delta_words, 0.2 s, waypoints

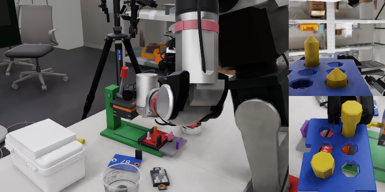R 108 394 1113, -22 58 -79, -96 0 27, 30. L 69 373 1020, 26 19 95, -97 1 26, 17. Camera 590, 0 39 92, 100 0 0

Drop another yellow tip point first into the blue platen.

R right 0 close 12 L right 1 down 10 tipaway 0 close 12
